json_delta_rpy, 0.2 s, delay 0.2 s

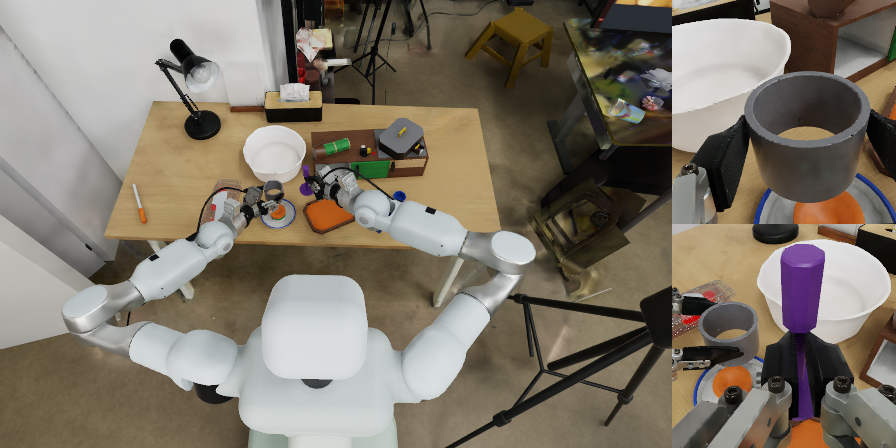R 607 63 216, 64 64 -43, 70 -71 -1, 9. L 620 181 124, 82 -45 -35, -47 -88 1, 66. Camera -146 -24 1243, 50 -1 -87, 2 -100 2

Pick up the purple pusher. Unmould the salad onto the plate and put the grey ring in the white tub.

{"right": {"position": {"x": 0.6, "y": 0.1, "z": -0.2}, "grip": 0.00}, "left": {"position": {"x": 55.5, "y": 5.3, "z": 7.2}, "rotation": {"roll": 1.9, "pitch": 3.6, "yaw": 0.8}, "grip": 0.56}}
